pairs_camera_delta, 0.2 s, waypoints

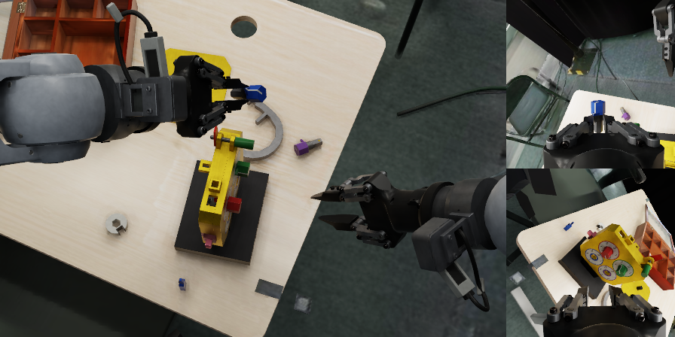R 90 51 870, -65 1 76, -36 -89 -30, 31. L -10 -94 835, 59 -12 80, 3 99 13, 14. Camera 1015, 0 -39 -92

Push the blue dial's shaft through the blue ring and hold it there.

R: position x=+0 y=+0 z=+0 rotation rx=+0.0 ry=+0.1 rz=+0.0 grip=+1 | L: position x=-4 y=+1 z=+0 rotation rx=+0.4 ry=+0.3 rz=+0.4 grip=-14
